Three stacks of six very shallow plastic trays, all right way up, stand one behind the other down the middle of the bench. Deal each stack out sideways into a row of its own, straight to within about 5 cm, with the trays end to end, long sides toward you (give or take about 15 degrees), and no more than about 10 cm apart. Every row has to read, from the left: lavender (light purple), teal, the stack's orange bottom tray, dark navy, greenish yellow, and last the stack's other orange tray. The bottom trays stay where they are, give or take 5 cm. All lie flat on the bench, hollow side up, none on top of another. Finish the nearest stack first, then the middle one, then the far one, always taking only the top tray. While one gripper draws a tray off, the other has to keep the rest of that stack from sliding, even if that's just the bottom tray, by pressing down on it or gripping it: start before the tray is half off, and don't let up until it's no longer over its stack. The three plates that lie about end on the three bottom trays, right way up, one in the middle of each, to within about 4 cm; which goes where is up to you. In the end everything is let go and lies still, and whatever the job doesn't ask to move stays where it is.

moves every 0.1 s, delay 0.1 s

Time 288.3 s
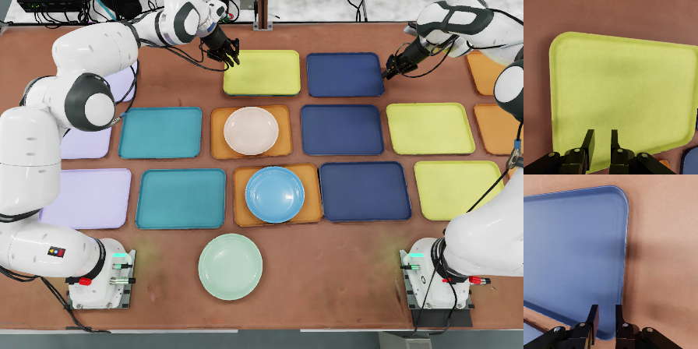C568 R615748449458591499590542511022e641628345 L474737455543590500590457502021e392646352

R411494473518467481500 L502502501
R408493471519465480500 L502502501
R411492471520465480500 L502502501
R416491472520465481500 L501502501
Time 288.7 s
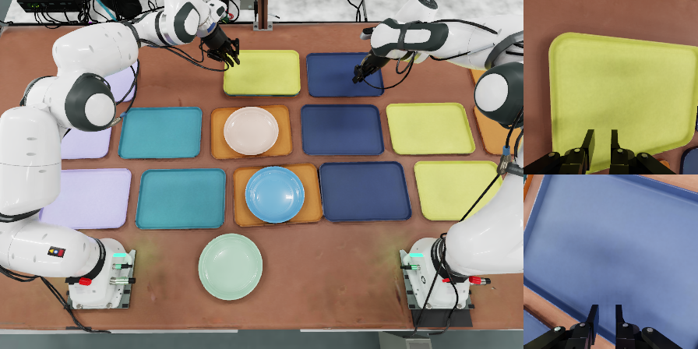C568 R581749443476597504583519552022e625624343 L474737456543590501590457502021e393647352

R420491475520466481500
R421492477520466482500
R420491479520466482500
R418491481520466483500
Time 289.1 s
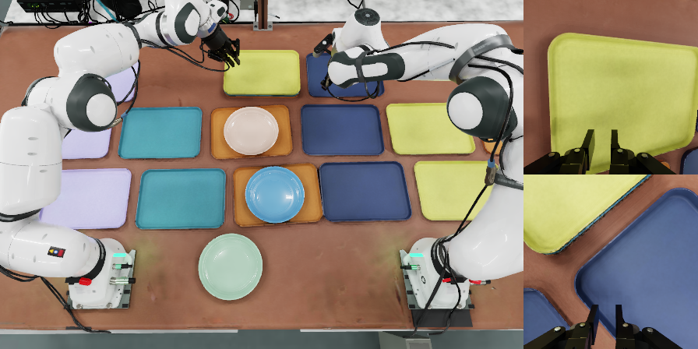C568 R556748437489598514562495579022e611623338 L475737456543590501590457502021e393647352

R416492483520466483500
R415493488520467484500
R414496492520468485500
R427499497516474489500
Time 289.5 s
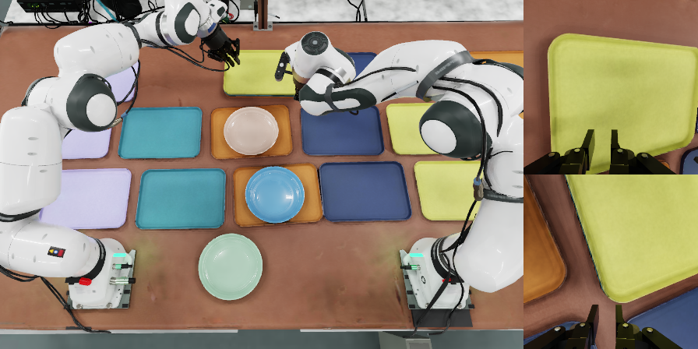C568 R530746430499595531526471592022e596624332 L475737456543590501590456502021e393647352

R441502501513479491500
R466504507509487495500
R485505512506493497500
R496509515504497498500
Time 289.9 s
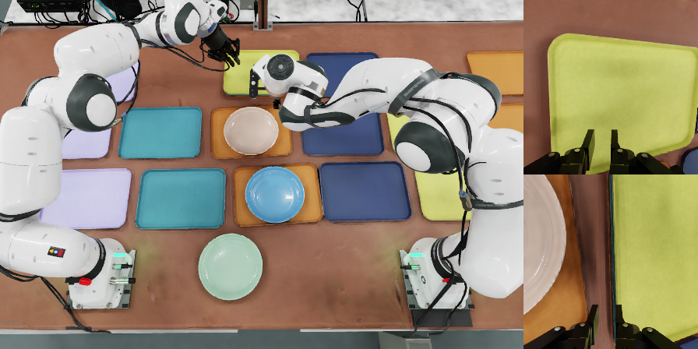C568 R512747427500591541503459591022e586630329 L475737456544590501590456502021e393647352

R500512516503498499500
R499515514
R498516513
R496513511
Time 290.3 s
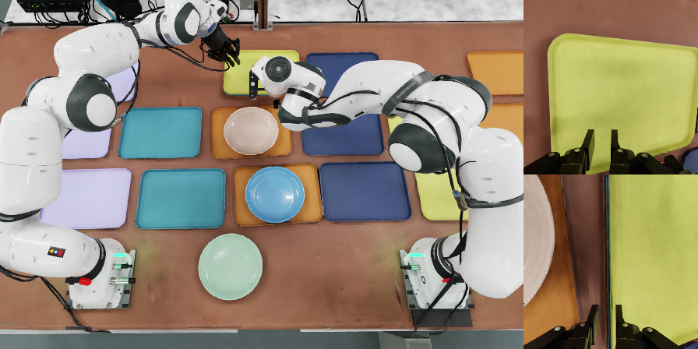C568 R513751431502591542501458591022e584634330 L475737456544590501590456502021e393647352

R496509509
R495504507502498502500
R496500506502498502500
R496499505502498502500
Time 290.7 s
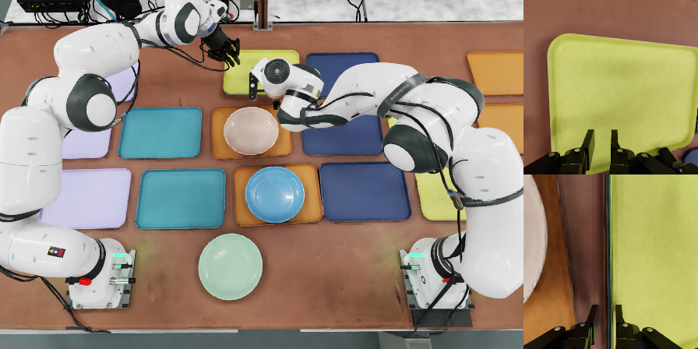C568 R513754432502591542501458591022e584636331 L475737456544590501590456502021e393647352

R497498505
R497499504
R498500503
hold
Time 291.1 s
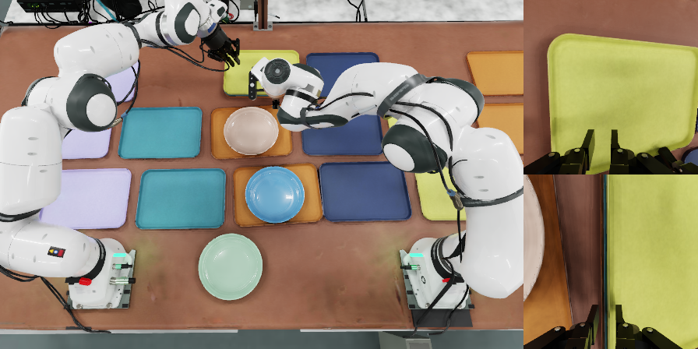C568 R512753433501590544500456590022e584636331 L475737456544590501590456502021e393647352

hold
hold
hold
hold
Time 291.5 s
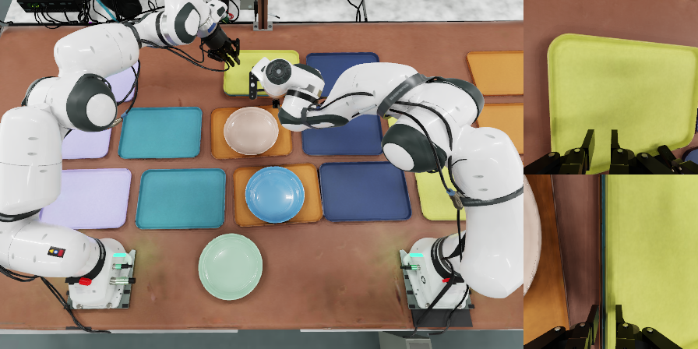C568 R511753433500590544500456590022e584637332 L475737456544590501590456502021e393647352

hold
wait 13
R501499499499500500478
R501499499499500500478
R501499500500500500479
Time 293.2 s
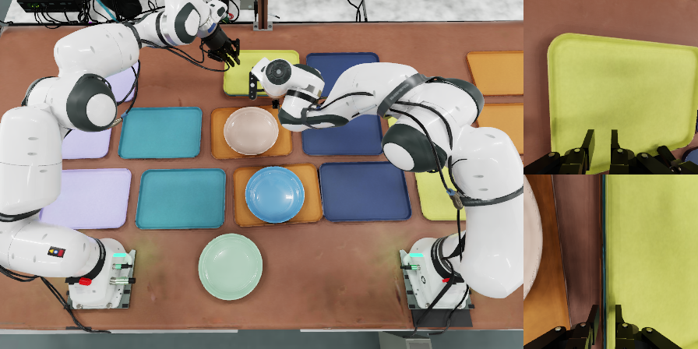C568 R512754433500590544501456590013e584637332 L475737456543590501590457502021e393647352

R501499500500500499495
R501499499500500499495
R501499500500500499495
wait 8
R500496499
R500493500
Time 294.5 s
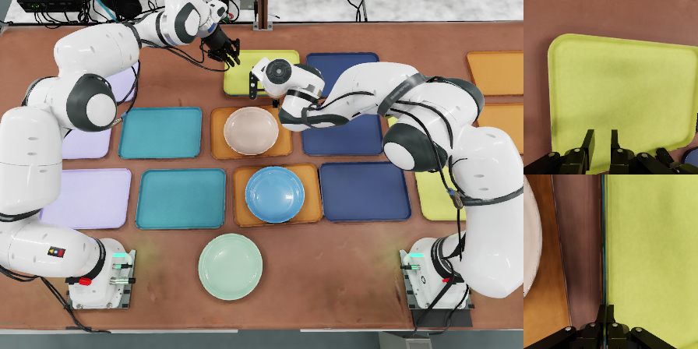C568 R512754433500590544501456590005e584636332 L475737456543590501590457502021e393647352

R500484500
R499476500
R499475500
R498477499
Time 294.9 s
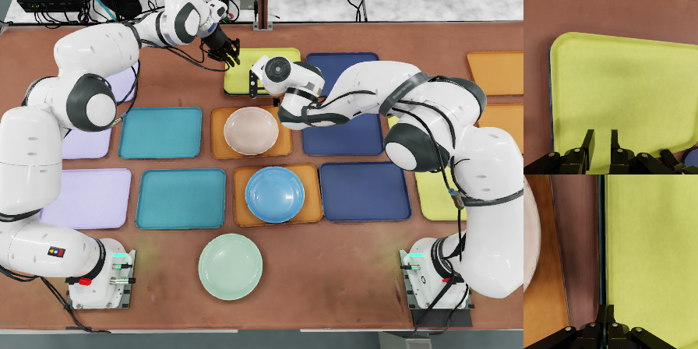C568 R512750434502590544500456590005e584635331 L475737456543590501590457502021e393647352

R507486498
R516493497
R535498497499499502495
R550498499499498502495
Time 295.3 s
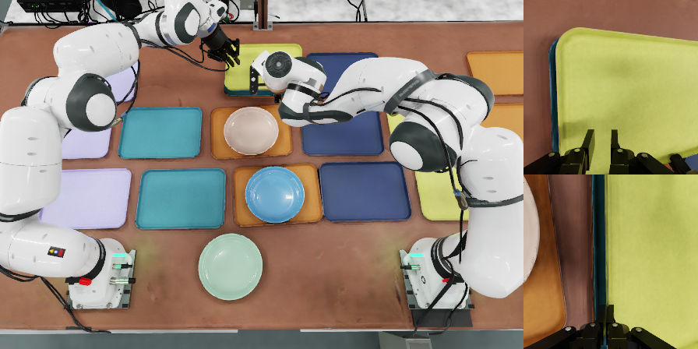C568 R515747433503590544500456590005e586632330 L475737456543590501590457502021e393647352

R556496501500497503495 L501503500
R556494500500497504495 L501506500
R540493498501497504495 L501517500
R524493496501498504495 L501527501
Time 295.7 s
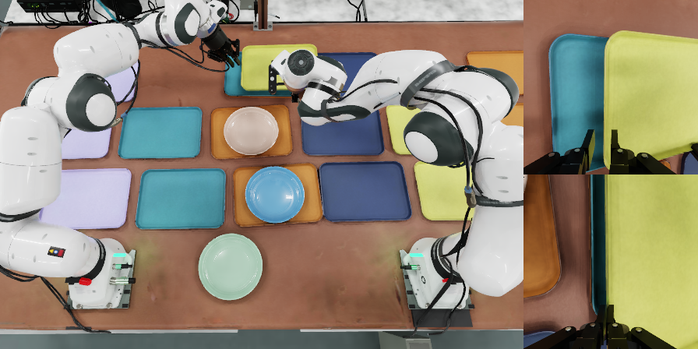C568 R531748435503590543499457590005e592626330 L475738455543590500590457502021e393647352

R508493496501498503495 L501537503
R499494497501498503495 L502544506
R495494499501498503495 L504541508
R495495500501498504495 L505535509502499498500
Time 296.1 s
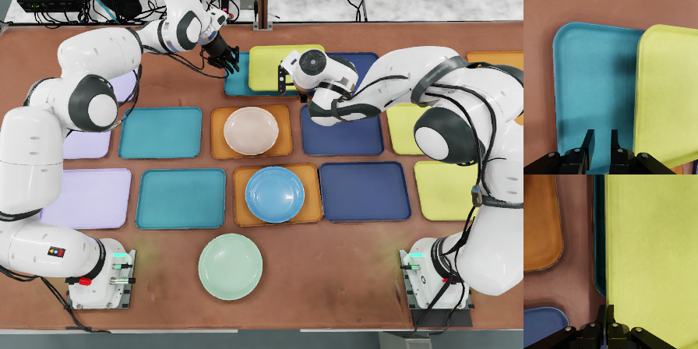C568 R536747433503590542499458591005e595623330 L473747453542591498591458502021e393650353

R494495501501498504495 L505524510503499498500
R494495501501498504495 L506515511503499498500
R496495501501499503495 L506509511503499498500
R499496500 L506507510
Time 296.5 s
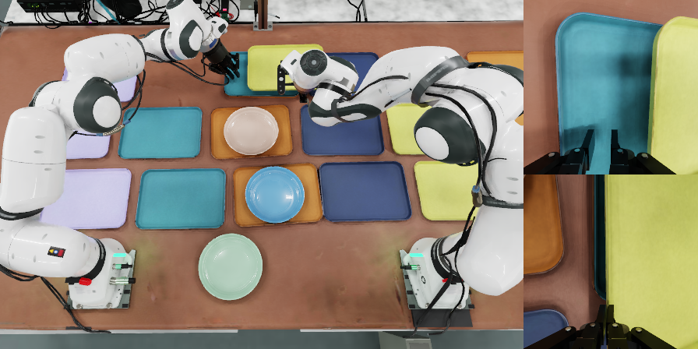C568 R535746434500590543499457590005e595623330 L473752453543590499590457502021e393653354

R501498500 L506508510
L506509510
L506510509
L506510510
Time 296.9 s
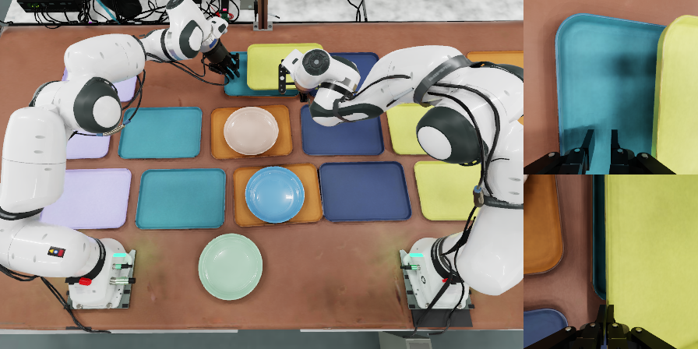C568 R535745434499590544499456590005e595622329 L473752453543590499590457501021e393653354

L506511510
L506511510
L506511510
L506510510
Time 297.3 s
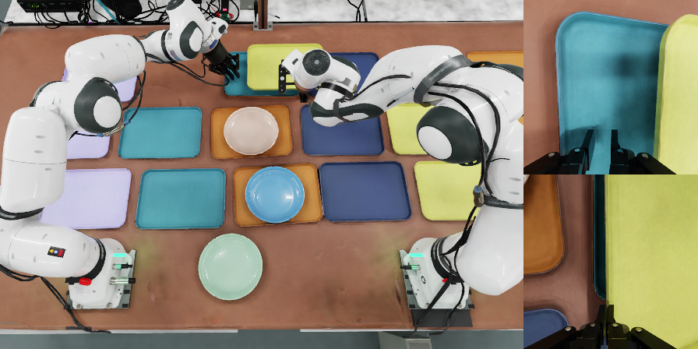C568 R535746433499590543499457590005e596622329 L473753453543590499590457501021e393653354

L506510510
L506509510
L506509510
L506508510
